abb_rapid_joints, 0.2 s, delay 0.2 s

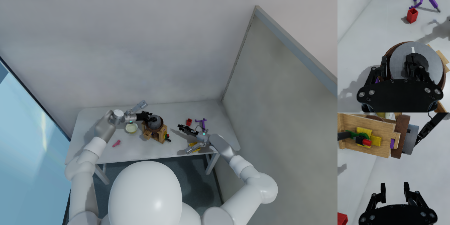R joints 74 53 -97 -71 -32 -28 -22, 599 -161 162, 57 80 -20, -7 29 95, 33. L joints -79 21 78 -43 -56 20 -44, 678 34 189, 42 -75 -51, -87 -49 0, 32. Camera -57 -51 1142, 63 -3 -78, -3 -100 1
T_ROB_R: MoveAbsJ [73.6,52.8,-96.7,-70.9,-32.5,-27.6,-21.8], vmax, fine, tool0;
T_ROB_R: g_MoveTo 33.0;
T_ROB_L: MoveAbsJ [-78.9,20.7,77.9,-42.7,-55.5,20.2,-44.3], vmax, fine, tool0;
T_ROB_L: g_MoveTo 31.7;

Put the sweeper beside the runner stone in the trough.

T_ROB_R: g_MoveTo 32.7;
T_ROB_L: MoveAbsJ [-79.1,21.6,77.9,-43.9,-55.5,20.7,-44.1], vmax, fine, tool0;
T_ROB_L: g_MoveTo 30.6;
